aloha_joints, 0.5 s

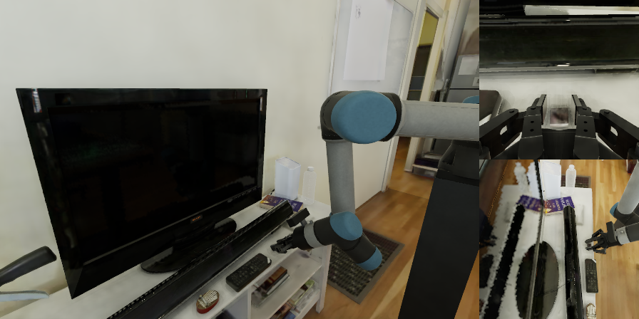R joints -137 -3 103 -233 -120 28, 414 399 329, 77 4 -63, 5 -100 0, 31. Camera -6 985 868, 70 -66 -29, -69 -73 0
[-2.393, -0.055, 1.798, -4.070, -2.093, 0.486, 0.37]

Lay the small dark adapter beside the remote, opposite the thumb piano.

[-2.363, -0.163, 1.923, -4.051, -2.102, 0.522, 0.71]
